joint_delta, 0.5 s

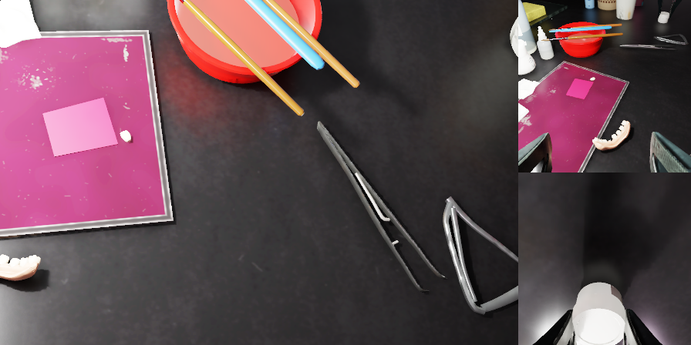R joints -30 107 70 -53 0 50, 287 -471 31, 0 1 -100, -98 -19 0, 33. L joints -31 75 16 38 30 10, 243 65 116, 43 -85 -31, -89 -46 1, 65. Camera 3 3 713, 39 -25 -89, -15 -97 20

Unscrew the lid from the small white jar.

R514440540400493511489 L409619534644473463499
